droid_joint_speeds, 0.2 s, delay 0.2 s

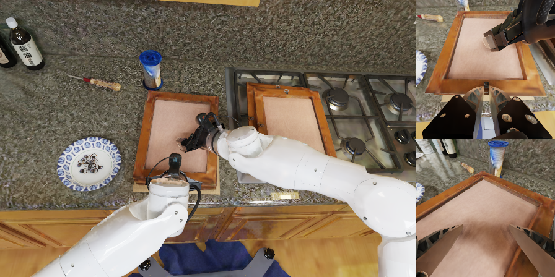R joints 22 -87 -39 -71 139 17 -18, 639 125 81, 61 40 -69, 54 -84 0, 85. L joints -7 -22 1 -124 -143 35 66, 486 181 82, 57 -8 -82, -14 -99 0, 10. Camera 151 199 878, 50 -14 -86, -10 -99 11

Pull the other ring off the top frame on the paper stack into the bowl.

[0.00, 0.00, 0.00, 0.00, 0.00, 0.00, 0.00, 0.01, -0.15, 0.04, -0.09, 0.09, -0.19, 0.16, 0.08, 1.00]
